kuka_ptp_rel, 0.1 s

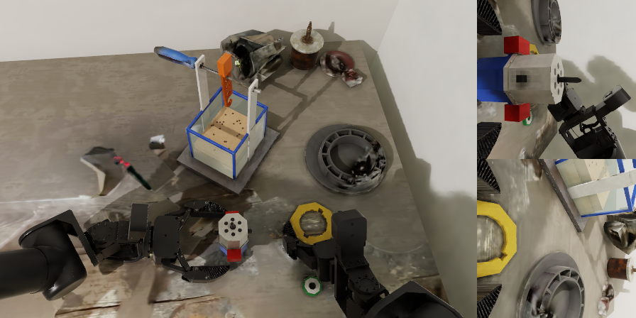R joints 0 -20 29 -118 -27 45 -21, 471 -50 13, 78 28 -56, 34 -94 0, 104. L joints 121 127 62 -74 63 -51 -32, 388 107 39, 20 -96 -19, -98 -20 -1, 101. Camera 150 59 777, 50 8 -86, 15 -99 0

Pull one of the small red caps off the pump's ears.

R: GRIP(103.7)
L: GRIP(104.1)
